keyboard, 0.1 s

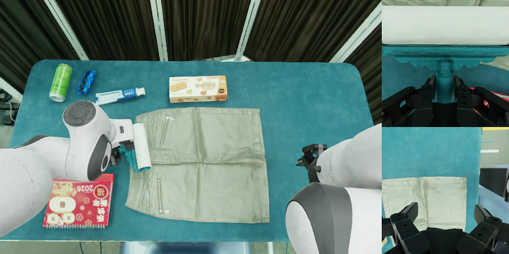R 260 563 78, 1 100 1, -7 1 -100, 85. L -244 816 223, -2 100 1, 23 1 -97, 26. Camera 885, 1 93 36, 100 -1 0

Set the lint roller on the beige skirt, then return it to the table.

L> a11 f1 w2 x25
